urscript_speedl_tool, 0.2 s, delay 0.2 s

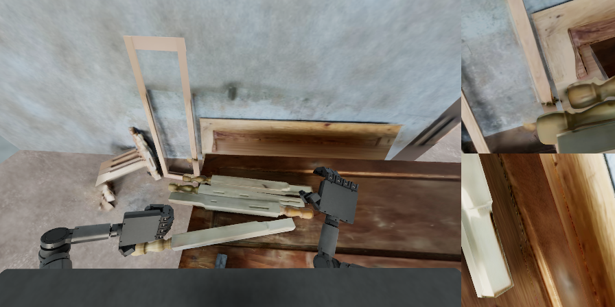R 368 629 379, -8 83 55, -92 15 -36, 96, tips -104 -26 157, -161 -128 149, -139 -150 151, -52 -80 42, -35 -101 42. L -376 714 287, -46 44 77, 83 -12 55, 97, tips -106 34 154, -154 138 146, -131 159 147, -47 84 40, -29 104 41. Base. Camera 1014, 0 72 69, 100 0 0

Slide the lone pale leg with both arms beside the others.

speedl(in_tool([-0.021, 0.199, 0.025, 0.00, 0.40, -0.69]), a=5) # right
rq_move(106) # right
set_thumb([0.000, 0.000, 0.000]) # right
set_index([0.000, 0.000, 0.000]) # right
set_middle([0.000, 0.000, 0.000]) # right
set_ring([0.000, 0.000, 0.000]) # right
set_little([0.000, 0.000, 0.000]) # right
speedl(in_tool([-0.050, 0.027, -0.067, 0.52, -0.25, -0.71]), a=5) # left
rq_move(111) # left
set_thumb([0.000, 0.000, 0.000]) # left
set_index([0.000, 0.000, 0.000]) # left
set_middle([0.000, 0.000, 0.000]) # left
set_ring([0.000, 0.000, 0.000]) # left
set_little([0.000, 0.000, 0.000]) # left
set_base([0.000, 0.000, 0.00])
